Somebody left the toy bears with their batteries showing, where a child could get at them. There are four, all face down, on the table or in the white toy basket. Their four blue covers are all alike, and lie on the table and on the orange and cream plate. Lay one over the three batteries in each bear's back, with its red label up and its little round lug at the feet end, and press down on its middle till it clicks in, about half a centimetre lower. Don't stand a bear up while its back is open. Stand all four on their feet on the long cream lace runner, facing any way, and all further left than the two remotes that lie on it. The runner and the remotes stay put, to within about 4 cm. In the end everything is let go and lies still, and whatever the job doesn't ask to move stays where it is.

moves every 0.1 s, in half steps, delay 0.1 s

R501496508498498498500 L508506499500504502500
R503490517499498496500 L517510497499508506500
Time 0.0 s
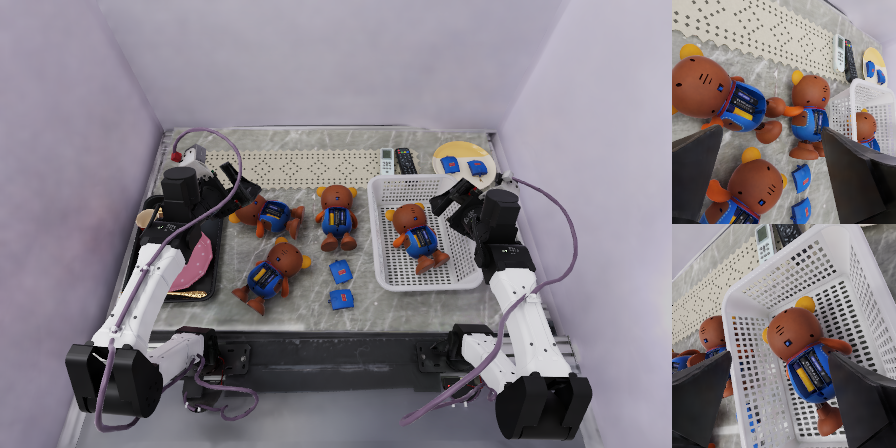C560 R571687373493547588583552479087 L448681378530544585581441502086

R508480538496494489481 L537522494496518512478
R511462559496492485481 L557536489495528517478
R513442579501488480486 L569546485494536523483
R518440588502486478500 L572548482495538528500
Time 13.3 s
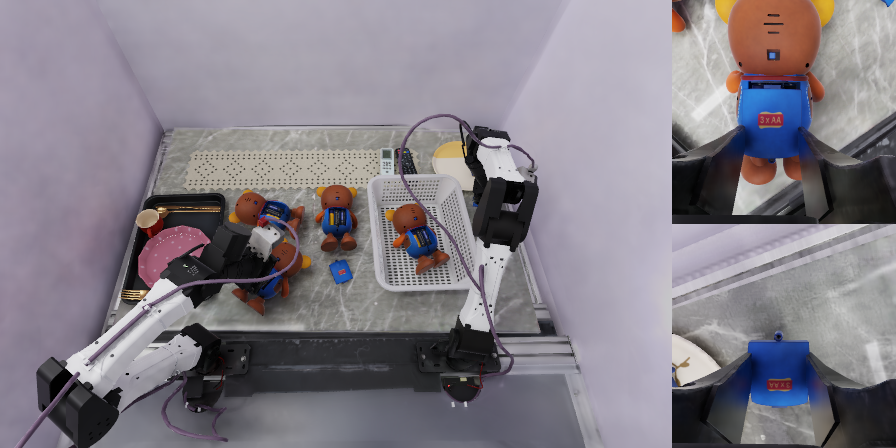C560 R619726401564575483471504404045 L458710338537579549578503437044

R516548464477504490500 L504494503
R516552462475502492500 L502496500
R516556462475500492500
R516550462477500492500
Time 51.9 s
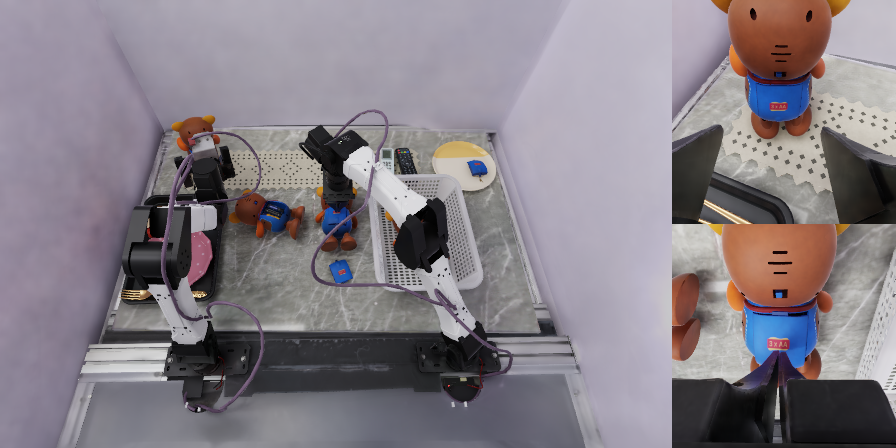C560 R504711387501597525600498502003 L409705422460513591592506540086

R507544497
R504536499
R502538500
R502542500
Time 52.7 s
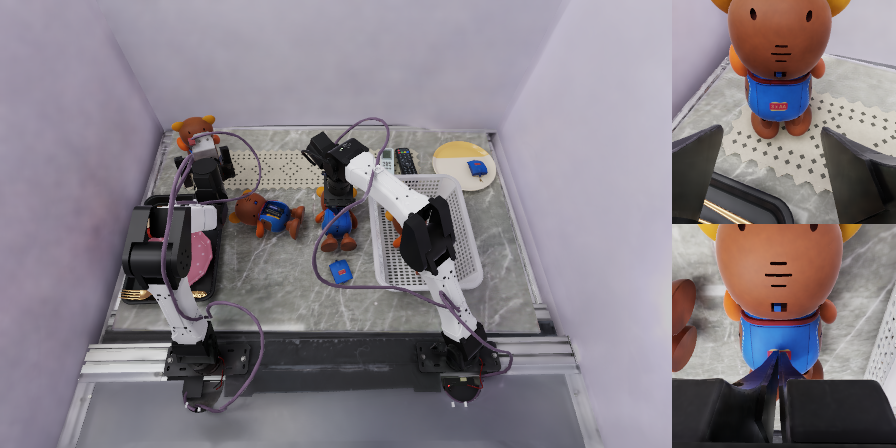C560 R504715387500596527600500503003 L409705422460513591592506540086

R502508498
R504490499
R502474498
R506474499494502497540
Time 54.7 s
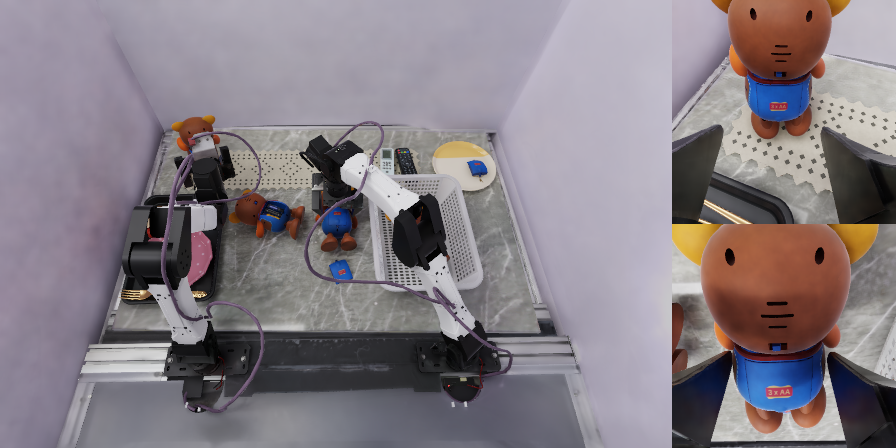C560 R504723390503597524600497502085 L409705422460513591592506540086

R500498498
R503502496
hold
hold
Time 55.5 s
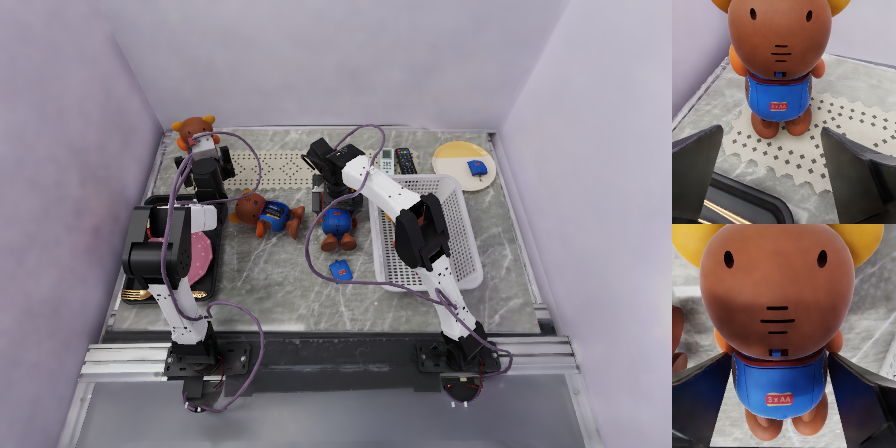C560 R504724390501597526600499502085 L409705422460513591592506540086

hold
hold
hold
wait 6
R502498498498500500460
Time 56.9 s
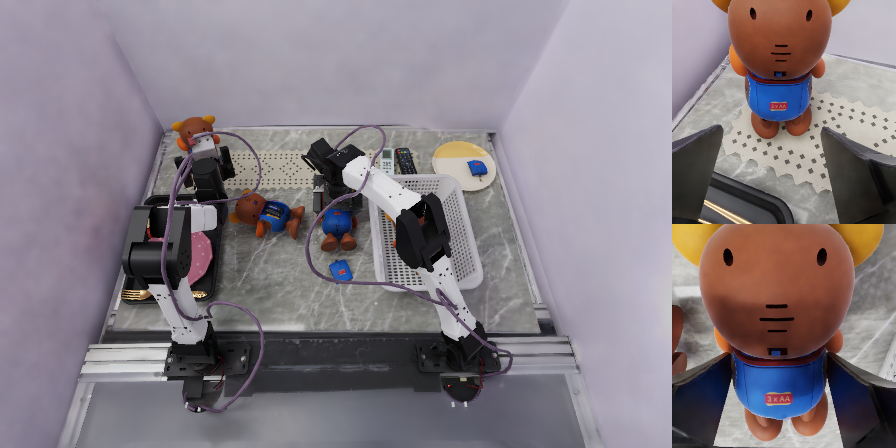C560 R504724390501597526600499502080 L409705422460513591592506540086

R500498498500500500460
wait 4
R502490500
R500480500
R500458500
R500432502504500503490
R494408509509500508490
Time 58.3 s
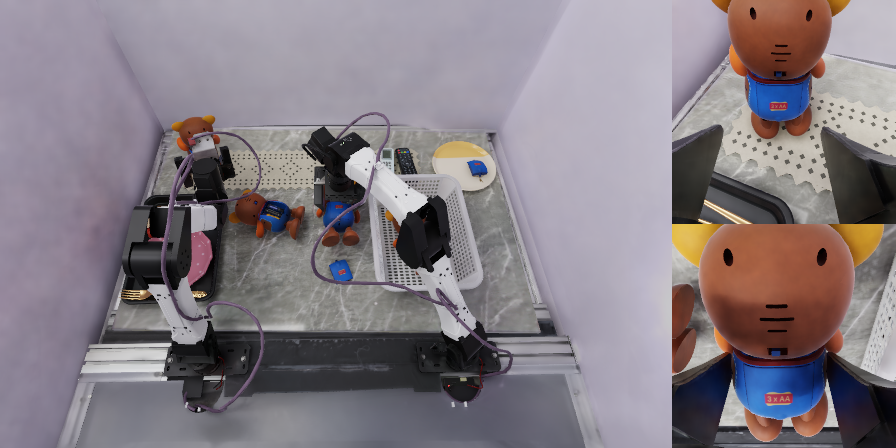C560 R505714388501597525600498502080 L409705422460513591592506540086

R473402554554492519490
R466404569563490521490
R459414576569488522490
R445418586573488524490
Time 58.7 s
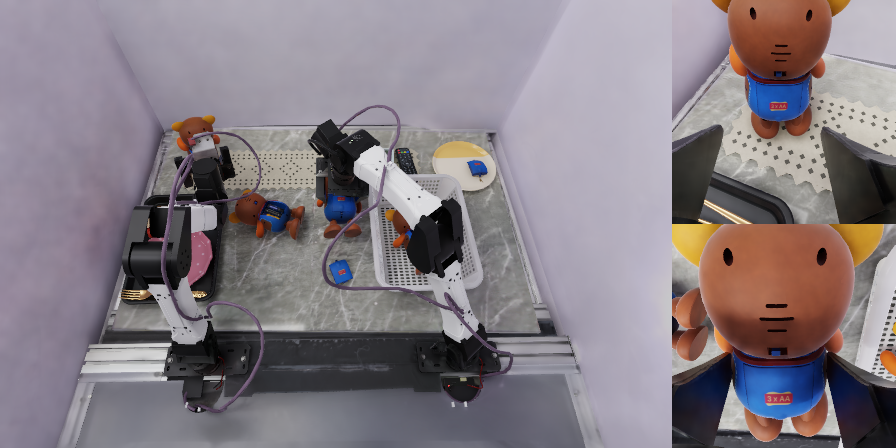C560 R506704391496592539600502505080 L409705422460513591592506540086

R440420593577488525490
R437412597579488525490
R437400601583488528490
R436386603584488530490
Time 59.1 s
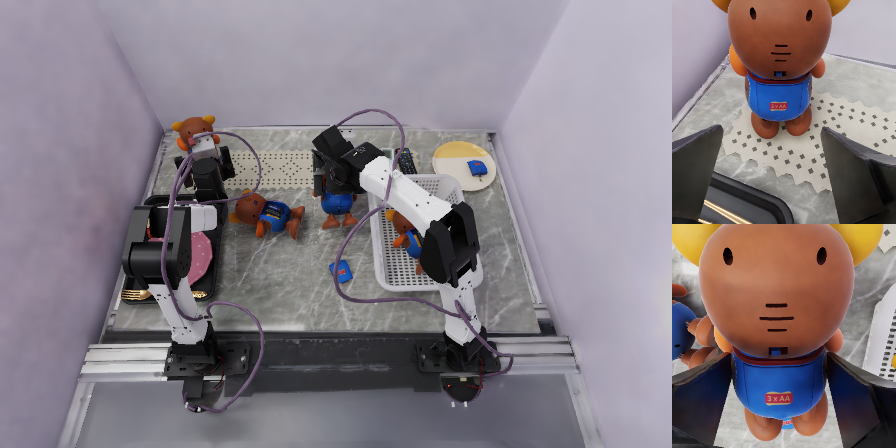C560 R503702396490581557599504512080 L409705422460513591592506540086

R442390590572492528490
R443380588572492528490
R441376587576492531490
R441372587582490532490
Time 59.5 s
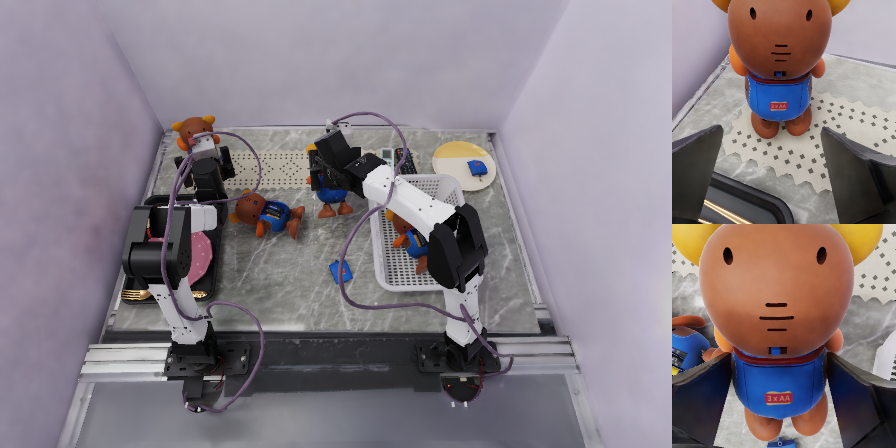C560 R500699404482567572598506519080 L409705422460513591592506540086

R449376575570492530490
R447364576574492533490
R453364565564496531490
R452358569570494532490
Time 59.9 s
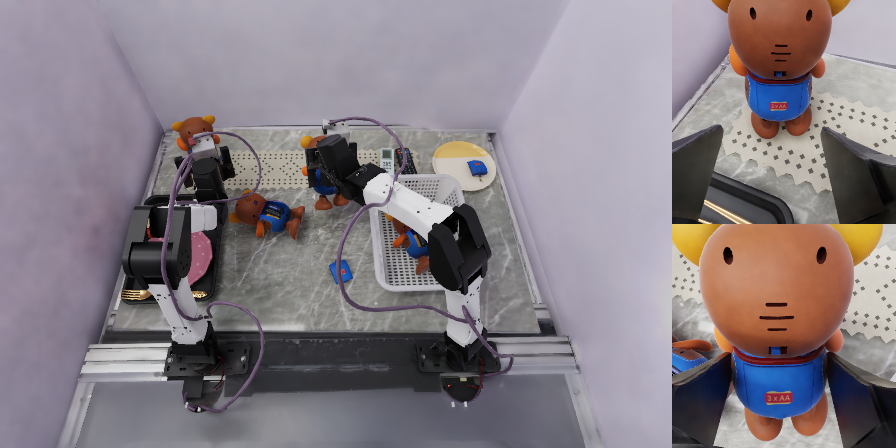C560 R496698409476553581597505525080 L409705422460513591592506540086

R460368556560496530490
R457366564568494532490
R454366567571494534490
R460372560564494531490
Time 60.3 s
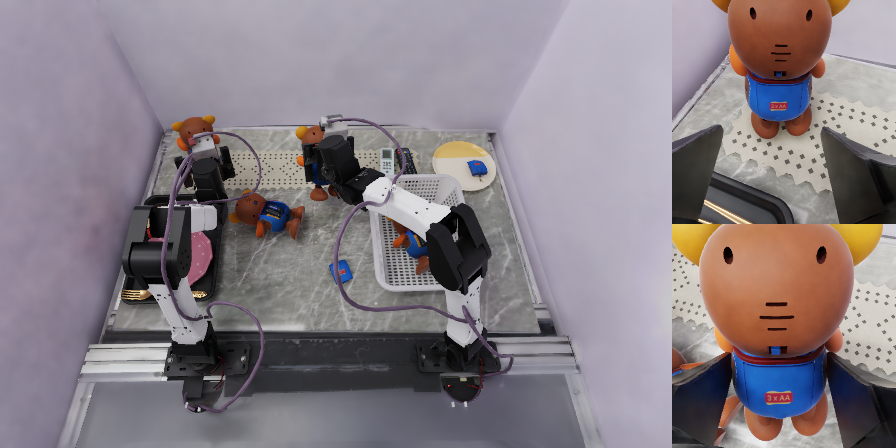C560 R494694413472542586596505529080 L409705422460513591592506540086

R452388569563494533490
R447412574562494531490
R437446585560492530490
R435470588558492528490
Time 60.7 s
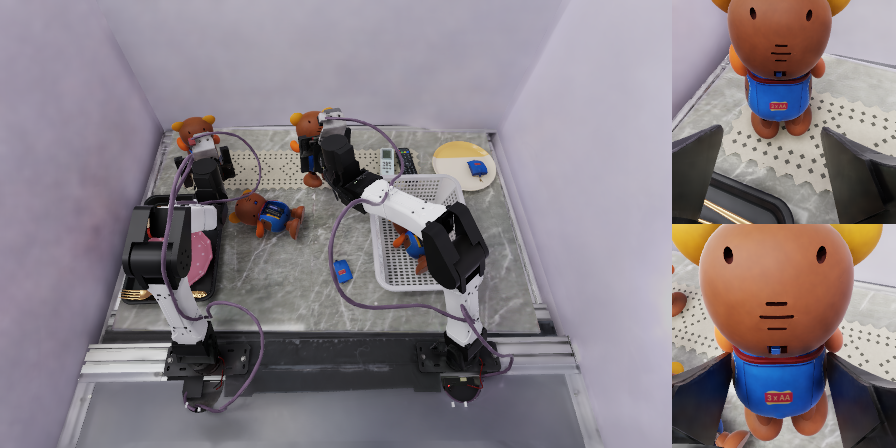C560 R489687420467523592594505533080 L409705422460513591592506540086

R434470590558490528490
R434446592562490531490
R434412594569490538490
R447378574564492539490
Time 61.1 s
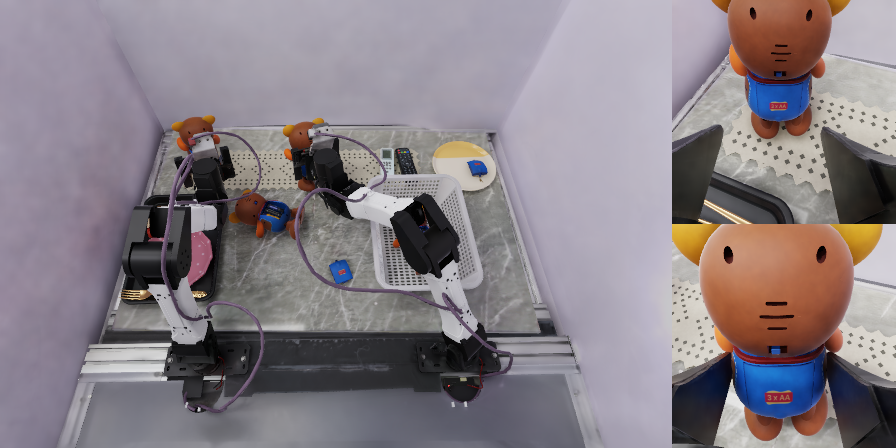C560 R483705429465518592593501536080 L409705422460513591592506540086

R463362551559492536490
R479360527549494533490
R469374541553492533490
R463398553555492534490
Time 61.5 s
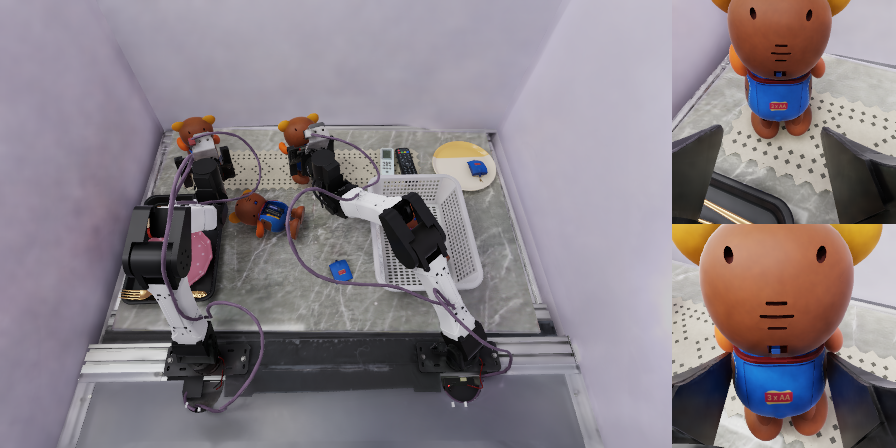C560 R479705435463509592593501537080 L409705422460513591592506540086

R457420562557492534490
R468436545548492528490
R479448529543494523490
R485436518541494523490
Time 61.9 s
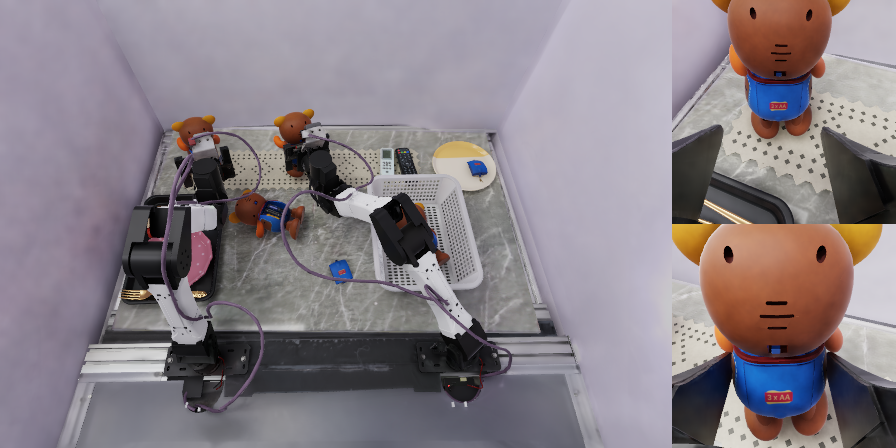C560 R475708441461499592592502539080 L409705422460513591592506540086

R485418516542494527490
R486418514540494525490
R488426512536494524490
R488432510535494522490
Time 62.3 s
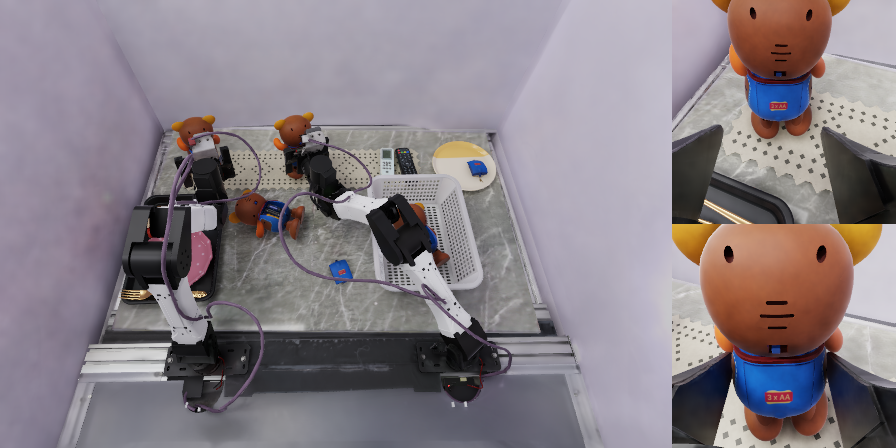C560 R474710442461496592592502539080 L409705422460513591592506540086

R490436511533494522490
R490442509533494520490
R490444509531494519490
R490450509529494519490
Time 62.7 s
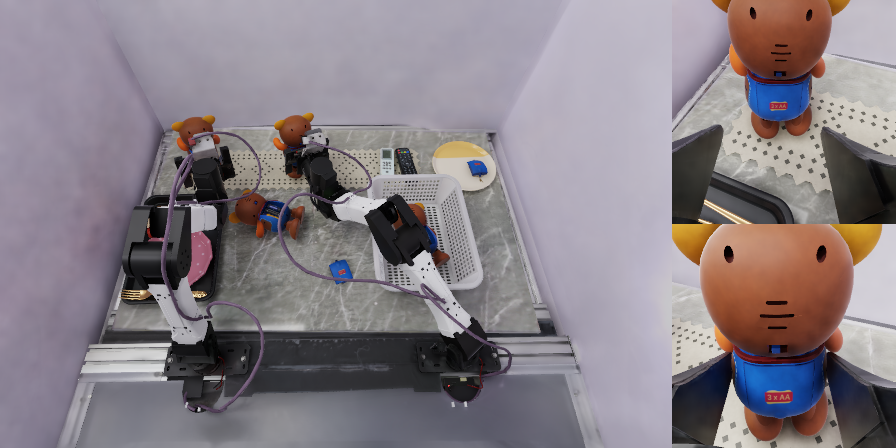C560 R474711442461493592592503539080 L409705422460513591592506540086

R490454509528494517490
R492454509528494517490
R492452509526494516490
R492452509526494514490
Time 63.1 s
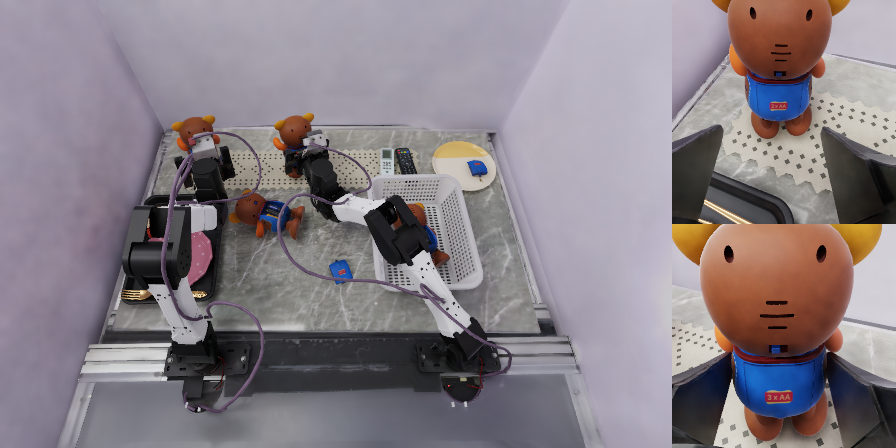C560 R474711442461491592592504539080 L409705422460513591592506540086

R492452509526494514490
R492452509526494514490
R492452509526496514490
R493452505524496514490
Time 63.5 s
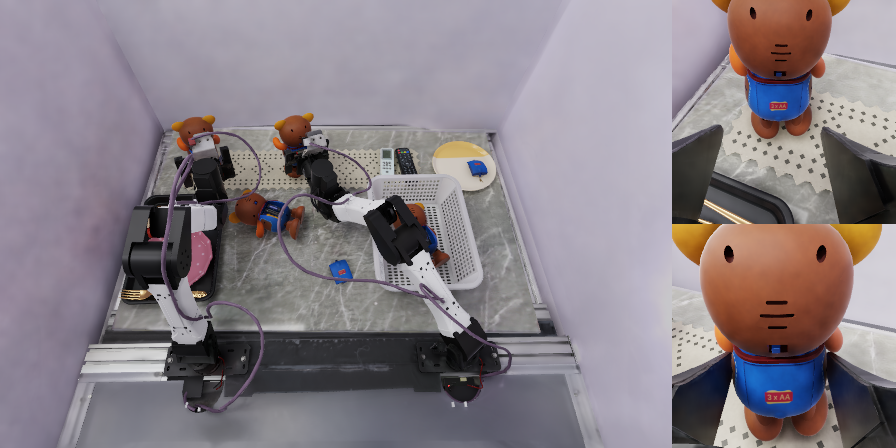C560 R474711443461490591592504540080 L409705422460513591592506540086

R496452501520498513490
R498452498518498513490
R498452498516498511490
R500452498514500511490
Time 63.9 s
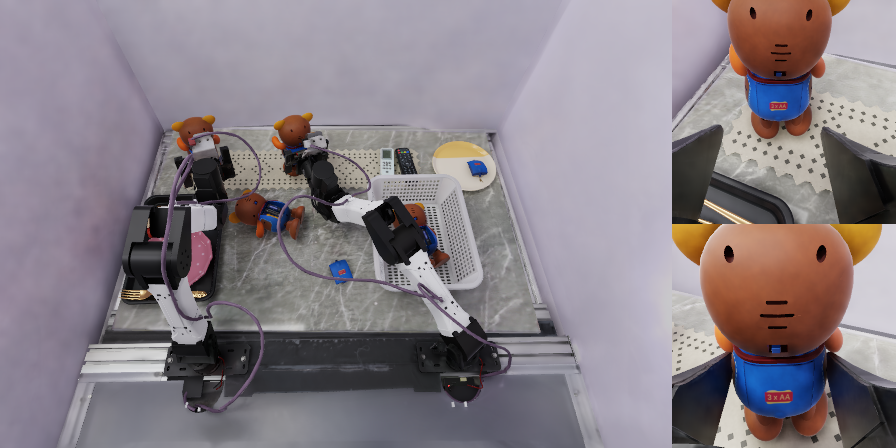C560 R473711444459486590591503541080 L409705422460513591592506540086

R500454498512500510490
R502456500511500510490
R502464500509500508490
R502474500505500505490
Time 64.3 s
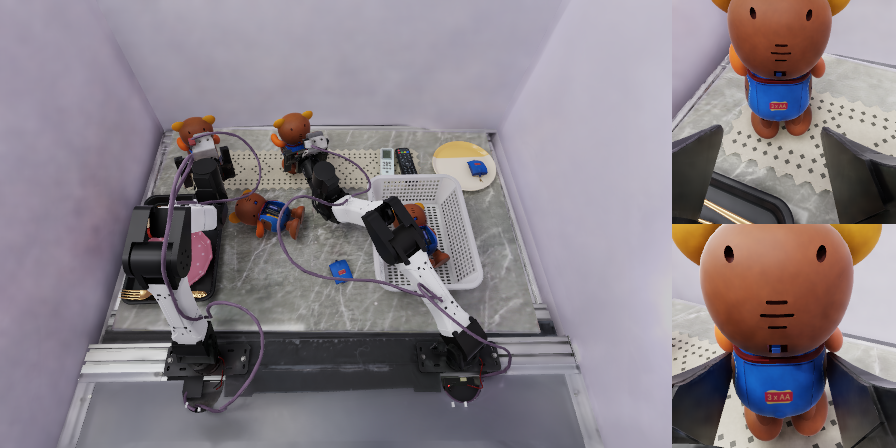C560 R473708444459481589591504542080 L409705422460513591592506540086

R502484500
R500492500
R500496500
hold
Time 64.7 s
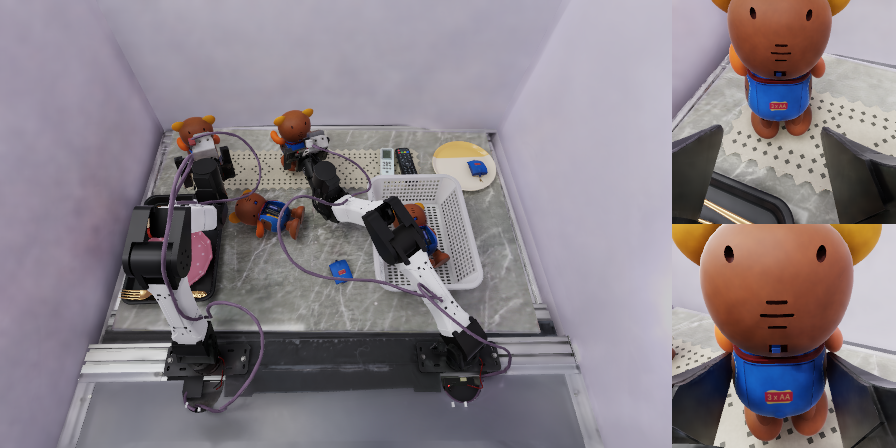C560 R473706444460478589591505542080 L409705422460513591592506540086

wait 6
R500500500494500499490 L507498497498504502500
R500500500492500497490 L513494492497510506500
R500504500488500496490 L530486481494522511500
R500504500485500495490 L543474471491534517500
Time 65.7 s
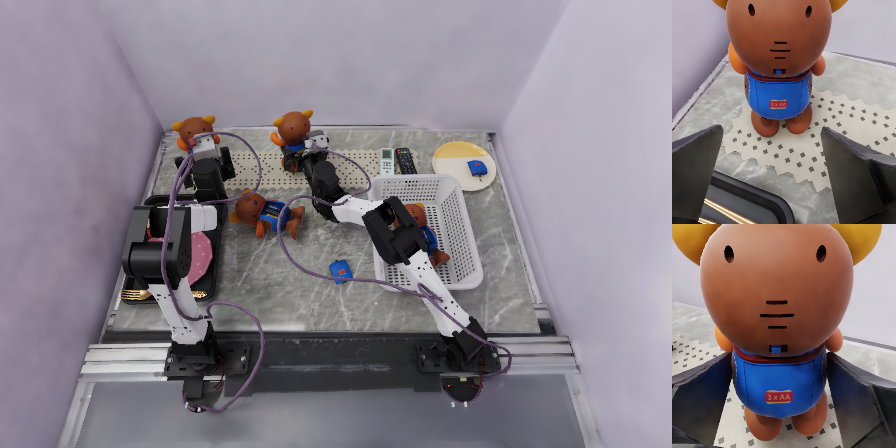C560 R473708444459481589591504542080 L409706422461515591592508538086

R500502498488500498490 L559452463492544521500
R502500498494500501490 L569428463498552524500
R502500498 L575426462498556526500
R503508496 L578438458493558527500
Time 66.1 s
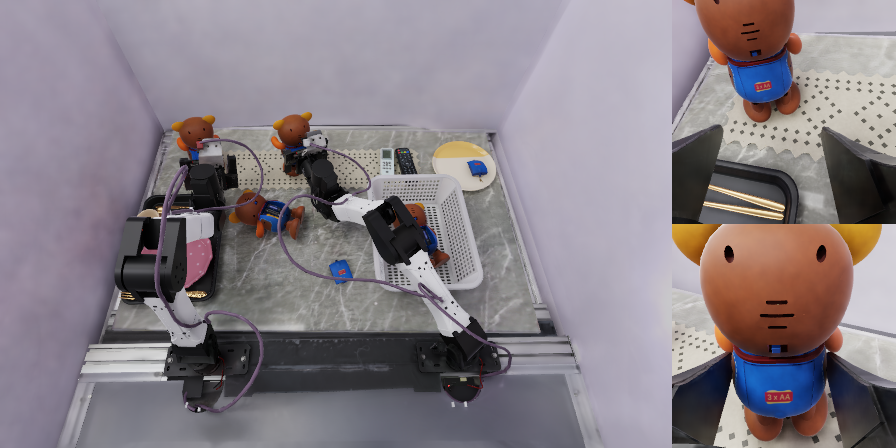C560 R473711444459488590591503542080 L415704416476518595596517521086

R503512496 L580452457489558529500
R502516498 L581460455489558529500
R503516496 L581466453487560528500
R502516498 L580472448487560528500
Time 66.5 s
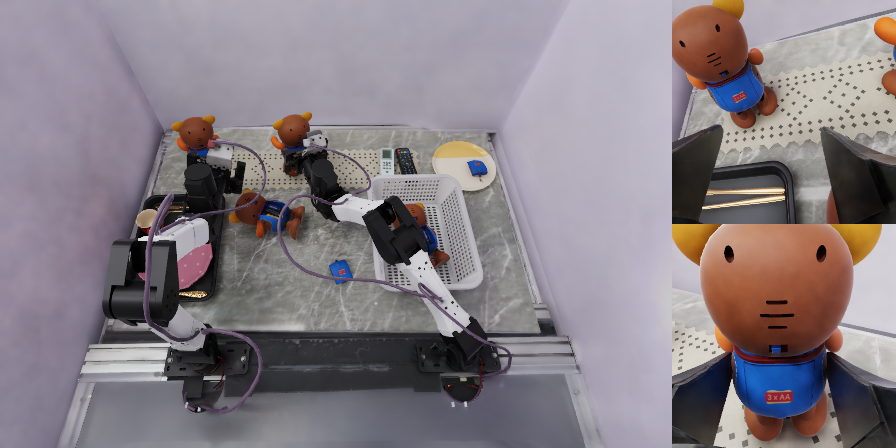C560 R473711444459488590591503542080 L425697411499520598596529495086

R503516496 L578484446487560528500
R502516498 L580492446487560528500
R502518498499500504514 L580502446487560528500
R502518498499500504507 L578510444487560528500
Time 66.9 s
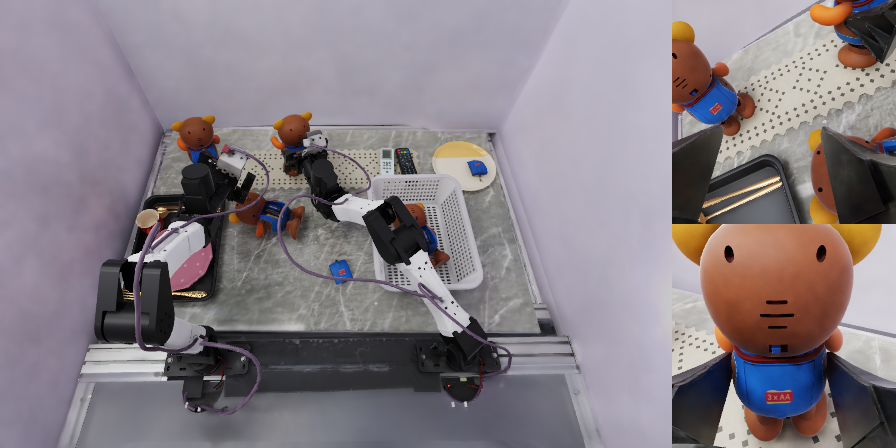C560 R473711444459488590591504542080 L435695404521528594587539469086

R503520496500500502507 L578510446489560527500
R503530494 L576506446491560527500
R506554489487500492500 L576504446492560525500
R509568481480500487500 L576500446492560525500
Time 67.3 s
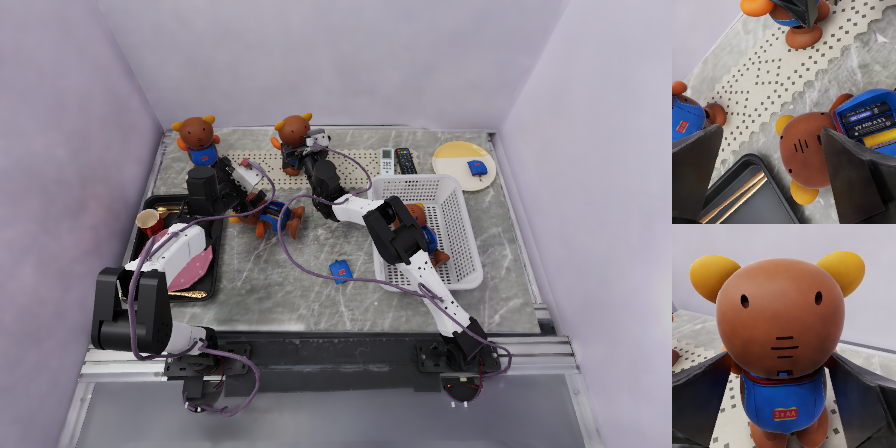C560 R473705444460478589590507542085 L445700397540540583570545445086

R514576466475500482500 L576492448494558523500
R518574454469498479500 L577482452496560524500
R524564441467498478500 L575478454498560522500
R529556434467498480500 L573480453496560522500
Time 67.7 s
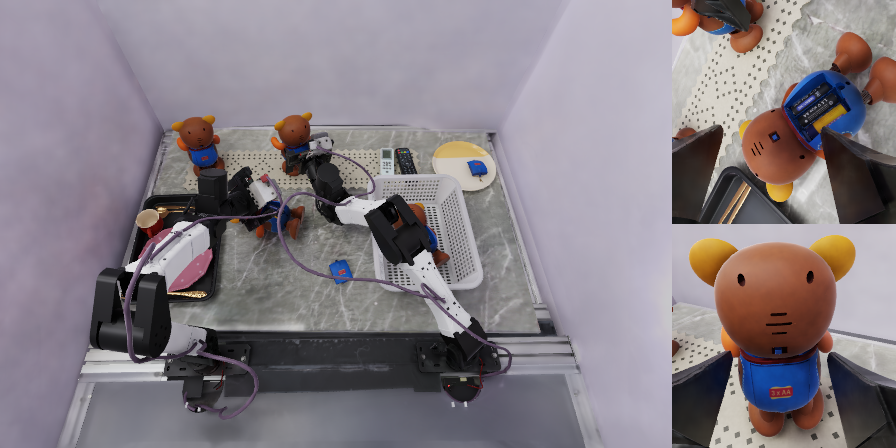C560 R476706440459482590590507542085 L454704389554552567547547425086

R538550439467500478500 L571488451494558521500
R547546449465500478500 L572498447492558523500
R554540466465502478500 L570508447490558523500
R560540480462502475500 L568514444486558524500
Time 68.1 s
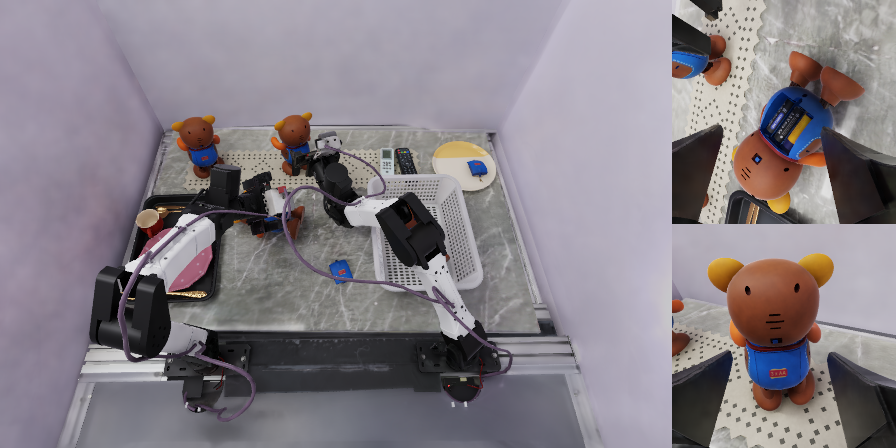C560 R481699433459486590590508542085 L464704383562560550521549415086

R568540491460504475500 L566512444486558522500
R576548496456504472500 L566508444486558522500
R580568495454504472500 L564508442486558522500
R577586490450502469500 L565508440486558522500
